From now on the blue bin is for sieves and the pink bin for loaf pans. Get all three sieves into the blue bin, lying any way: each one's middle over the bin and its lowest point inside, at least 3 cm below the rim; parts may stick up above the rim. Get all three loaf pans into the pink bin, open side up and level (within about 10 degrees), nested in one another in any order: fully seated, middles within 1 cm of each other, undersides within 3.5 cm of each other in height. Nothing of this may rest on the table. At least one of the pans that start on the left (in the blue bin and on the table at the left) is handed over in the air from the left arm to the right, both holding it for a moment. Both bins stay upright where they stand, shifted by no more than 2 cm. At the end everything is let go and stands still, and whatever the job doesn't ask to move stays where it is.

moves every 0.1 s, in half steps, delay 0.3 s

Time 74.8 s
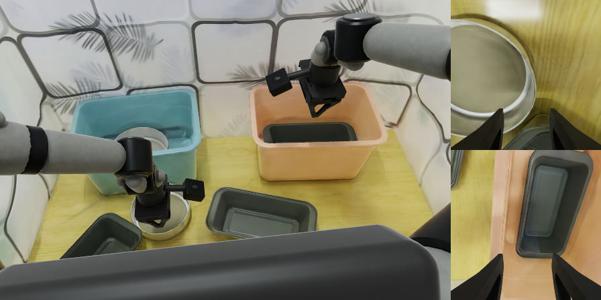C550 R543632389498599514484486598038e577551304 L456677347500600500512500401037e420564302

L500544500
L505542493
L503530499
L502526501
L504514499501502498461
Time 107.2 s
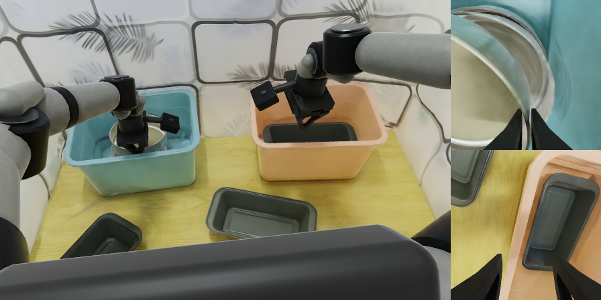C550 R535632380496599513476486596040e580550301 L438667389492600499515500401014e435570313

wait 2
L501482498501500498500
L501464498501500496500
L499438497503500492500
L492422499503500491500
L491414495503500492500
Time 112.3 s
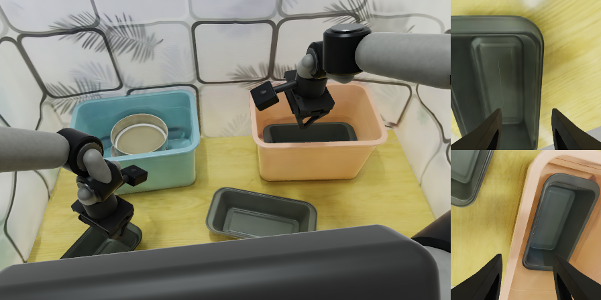C550 R535632380496599513476486596040e580550301 L435666331496600493586500449039e414553291

L489534466489500507500e516512521
L490534469490500505506
L492540469489500507506
L488534474492500505500
L497538484
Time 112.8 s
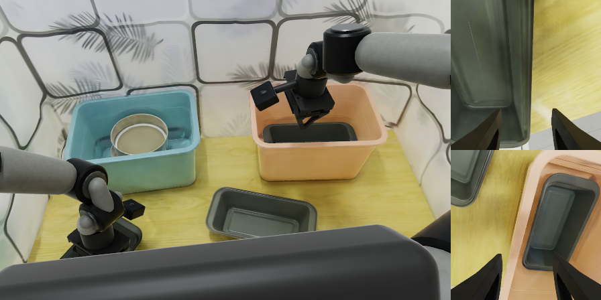C550 R535632380496599513476486596040e580550301 L432675318490598481586499449040e415558295

L500542506
L503542510
L507538505
L503530510
L500526513
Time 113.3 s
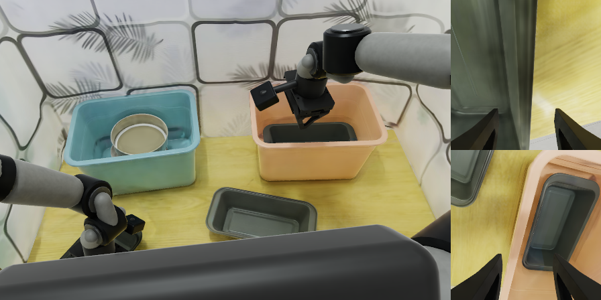C550 R535632380496599513476486596040e580550301 L430683314487596476586499449043e416564298

L502514511502502501460
L505506510502502501460
L505500510503500499470
L505500508503500499483
L505500508503500499483
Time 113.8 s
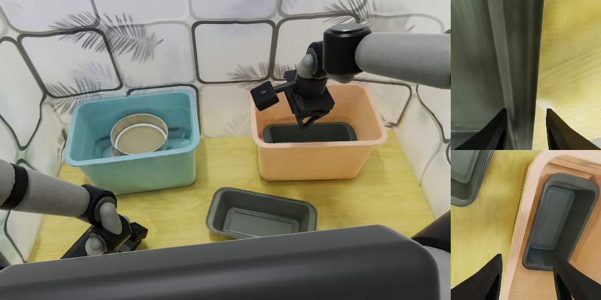C550 R535632380496599513476486596040e580550301 L430690313487596475586499449024e416569300

L505502508503500499484
L505494508
L508486507
L509472512
L514466509
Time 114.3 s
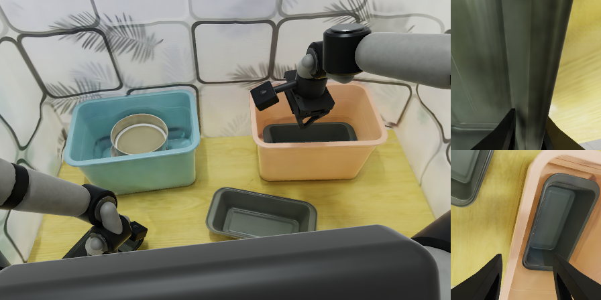C550 R535632380496599513476486596040e580550301 L429690314485596476586500449017e417569300

L517460511501506498486
L523458513499512497489
L529460513499518497491
L525460520500524500492
L525444526502528501492
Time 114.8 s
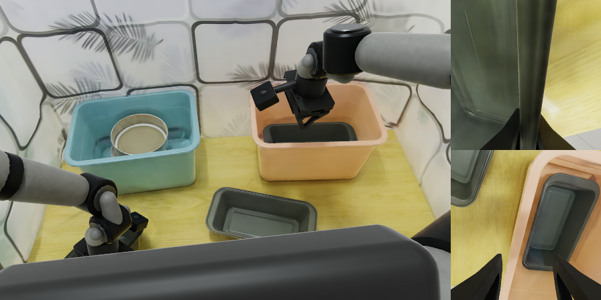C550 R535632380496599513476486596040e580550301 L431683316485596478585501447009e417564299

L525430526502530501492
L527412514502532501492
L531402503502532501492
L530400500502534501492
L517402511504536501492
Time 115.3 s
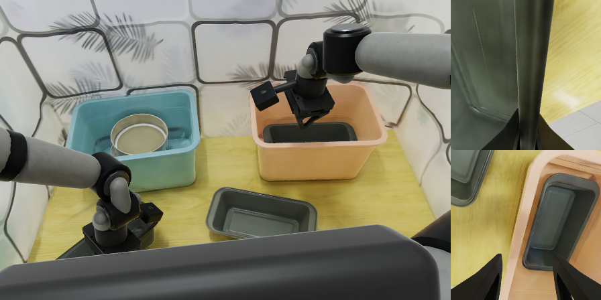C550 R535632380496599513476486596040e580550301 L436673319483596479574499432008e420556299

L515406512504538501492
L519406511504538501492
L511440510504522501492e499466461
L500474511506506502492e493492485
L493498502
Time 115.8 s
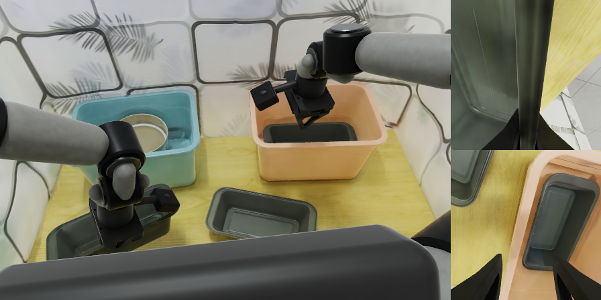C550 R535632380496599513476486596040e580550301 L444649318478596486545497411008e424538289

L494498500
L494498500
L494498500
L496498501
hold
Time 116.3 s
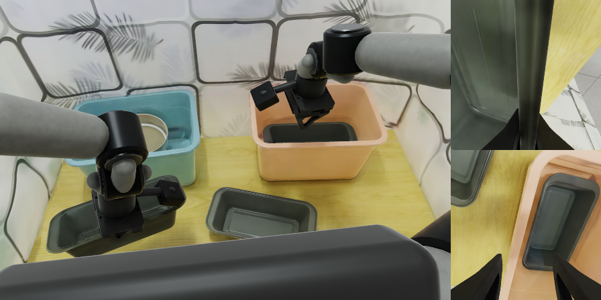C550 R535632380496599513476486596040e580550301 L446644320477597489540499408008e425534284

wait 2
L499500502500502500492e500500500
L504502512505506498492e499500497
L511502527509512493492e497500497
L519502543513518488492e496500494
L525500554518522485492e494500494
L532498558521528484492e492500493
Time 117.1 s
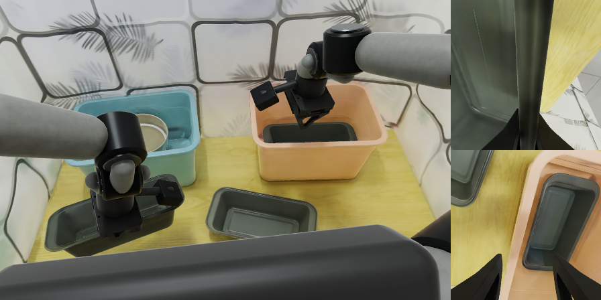C550 R535632380496599513476486596040e580550301 L446644321477597492537501407008e424534284

L538494560521534484492e491500490
L545490559519540483492e491500490
L550484554519546483492e490500488
L553480547519550483492e488500487
L555478535516554485492e488502485
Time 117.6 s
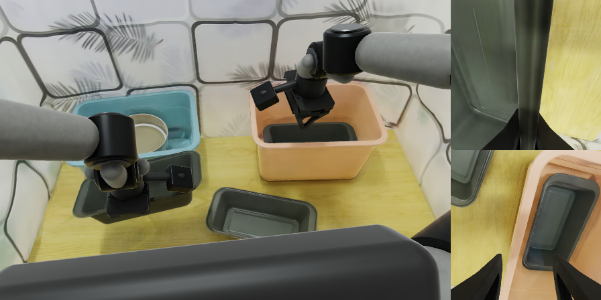C550 R535632380496599513476486596040e580550301 L451644334488599511518513402008e423534282

L555478524514558490492e488502487
L552480510512560496492e488502487
L546482497510560497492e488502485
L539484486508562501492e488500485
L527488478506560506492e488500485
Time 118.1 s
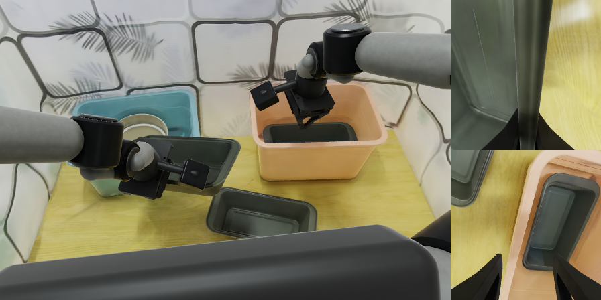C550 R535632380496599513476486596040e580550301 L465639345510596528471530409008e419534279

L516496468502558511492e490502486
L504500465502556513492e490502488
L496502464501552515492e491502488
L489504466500544517492e491502488
L484506469498540518492e493502491
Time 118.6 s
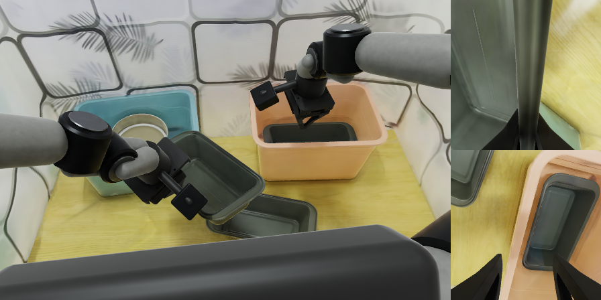C550 R535632380496599513476486596040e580550301 L472637340520595524428531439008e417535275

L482506474498534516492e495502492
L483502483502528513492e496500492
L485500488500520511492e496500494
L491500490499512508492e497500497
L497498497499506504492e498500499
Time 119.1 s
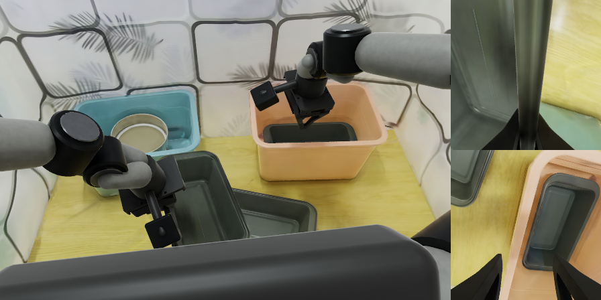C550 R535632380496599513476486596040e580550301 L468638333514597517407519469008e415535273

hold
L503496503
L502496505
L501496503
hold
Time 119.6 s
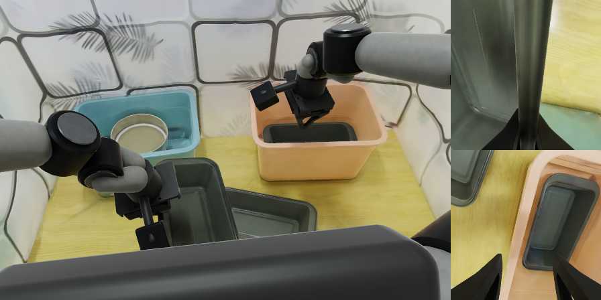C550 R535632380496599513476486596040e580550301 L467639331512598516404515475008e415535272

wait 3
R497500501502498501500e500500500
R492498505504492501500e500500500
R480498510508482503500e499500502
R469496516513474505500e497500503
R458496517515466505500e496502505
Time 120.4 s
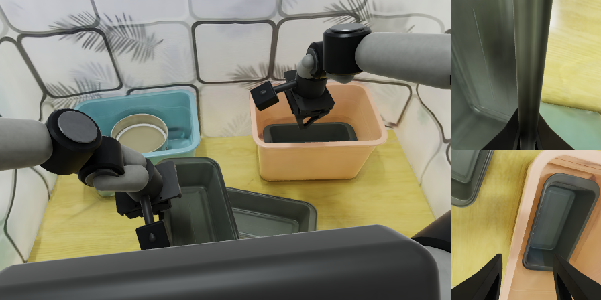C550 R534632380496599513475486596040e580550301 L467638331512598516404515476008e415535272

R448494513517460506500e495502507
R435494508516454508500e495504509
R430496498516448510500e495504509
R426496488515444512500e493504508
R427498473512444513500e493504508
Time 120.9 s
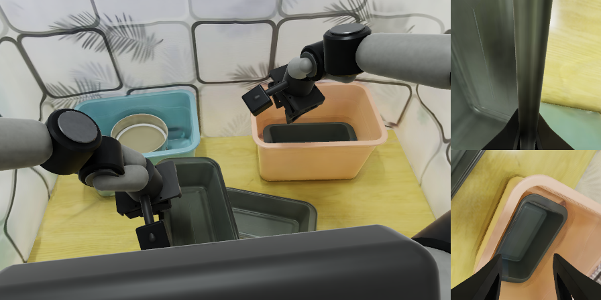C550 R526630383487597522451474583040e579550301 L467638331511598516404515476008e415535272

R430500460508442513500e493504508
R436502447506442513500e493504508
R444504437502442513500e493504508
R454506426498442512500e493504508
R464504423496446511500e493504508
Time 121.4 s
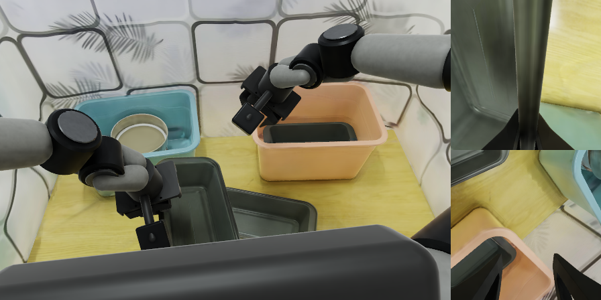C550 R509628378466592521421460547040e578551303 L467638331511598516404515476008e415535272

R475504421492450510500e495504507
R486504422490454509500e495504509
R492502429488460509500e495504507
R498504435489466507500e495504507
R502502448490472505500e495504507
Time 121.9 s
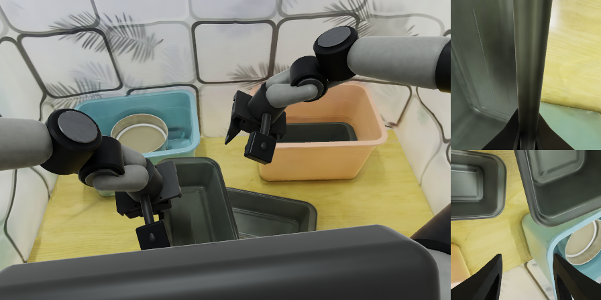C550 R501629359453588498412453507040e577552304 L467638331511598516404515476008e415535272

R502502458490480503500e496502505
R498502476495488502500e497502503
R496502488497494501500e497502503
R496500494
R496500494
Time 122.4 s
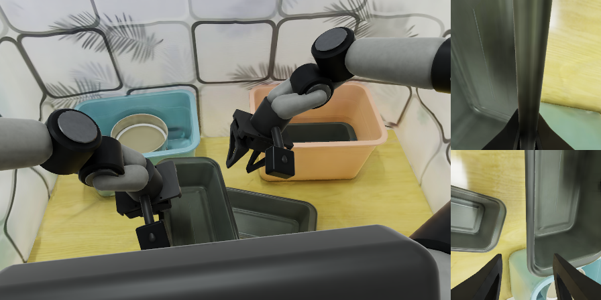C550 R501629346452586480414450489040e576552305 L467638331511598516404515476008e415535272

R495500496
R495500496
R497500497
hold
hold
hold
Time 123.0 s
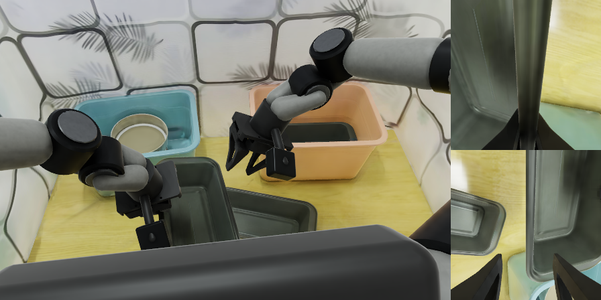C550 R501629345453586479414450488040e576552305 L467638331511598516404515476008e415535272

R489520479
R480536461497500501500
R479542452
R486532469
R491518484
R493518491
R494520494
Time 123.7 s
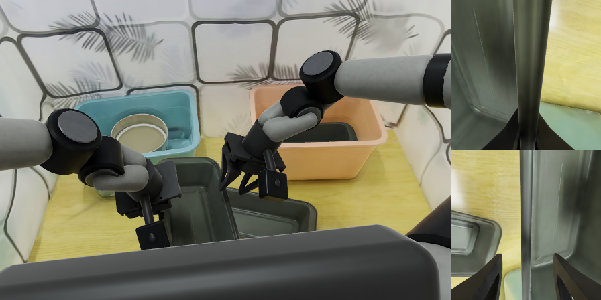C550 R497635338452585476415449488040e577554306 L467638331511598516404515476008e415535272

R493520491
R492516493
R493512495
R493510495
R492510497
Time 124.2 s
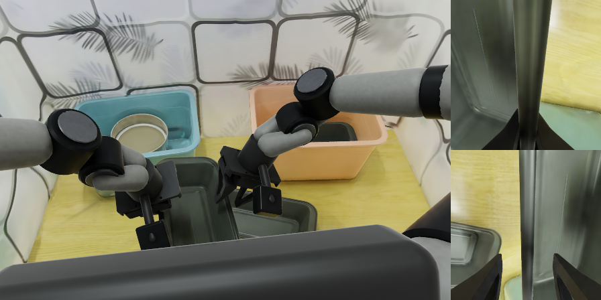C550 R495640335452585476415449489040e577556306 L467638331511598516404515476008e415535272

R492510499
R492510499
R494510500
R496506501500500500460
R497502501500500500460
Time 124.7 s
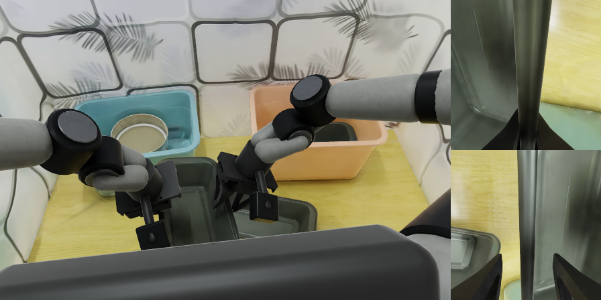C550 R494642334452585476415449489040e577557306 L467638331511598516404515476008e415535272

R499502502500500500474
R499500502502500501492
R499500502502500501492
R499500502500500500492
hold
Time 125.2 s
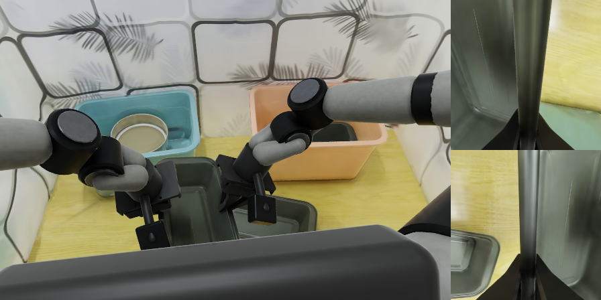C550 R494643333452585476415449488008e576557307 L467638331511598516404515476008e415535272

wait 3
L502500501500500500527
L502500501501500498528
L500500500500500500523
L497502501500500500505
L500502500
hold
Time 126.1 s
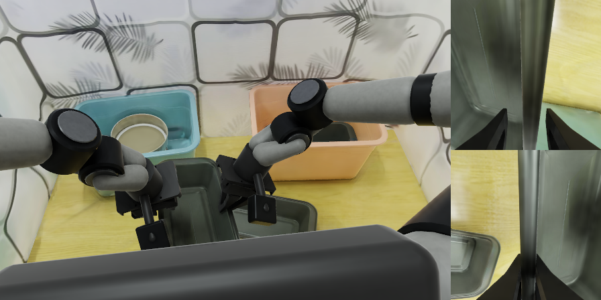C550 R494643333452585476415449489008e576558307 L467638331511598516404515476032e415535272

hold
L497478497
L495454492
R508496503501506498492 L491436495
R513492505503510497492 L494434494
R530486511505520493492 L496462494
R545482516506528489492 L498486499
